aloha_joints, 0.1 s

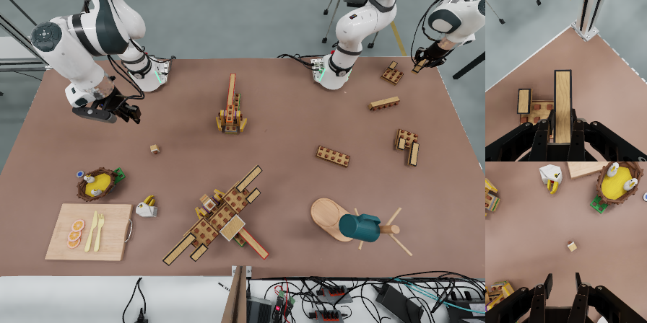R joints 0 -21 15 -141 7 120 22, 412 -414 280, 0 0 -100, -21 -98 0, 43. L joints 26 -7 66 -154 46 155 -90, -16 962 106, -21 15 -97, 63 77 -1, 31. Camera 827 28 939, -34 -2 -94, 0 100 -2
[0.451, -0.118, 1.146, -2.694, 0.798, 2.713, -1.570, 0.35, -0.008, -0.369, 0.255, -2.460, 0.116, 2.099, 0.389, 0.48]

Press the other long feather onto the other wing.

[0.436, -0.079, 1.161, -2.698, 0.761, 2.761, -1.548, 0.00, -0.008, -0.369, 0.255, -2.460, 0.116, 2.099, 0.389, 0.48]
